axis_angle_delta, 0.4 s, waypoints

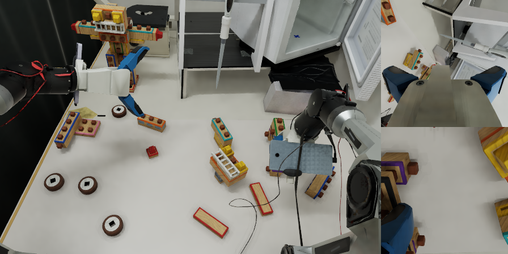R 324 -330 71, 24 -3 -97, 13 99 0, 29. L 427 64 246, 50 -76 -40, 52 -10 85, 47. Camera -136 -16 705, 66 -5 -75, -3 -100 5

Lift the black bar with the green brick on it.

right position: 0.3 0.0 0.3; rotation: -0.09 -0.98 0.19 1.3; gripper: 0.0
left position: 0.0 0.0 0.0; rotation: -0.32 0.94 -0.13 0.1; gripper: 4.8
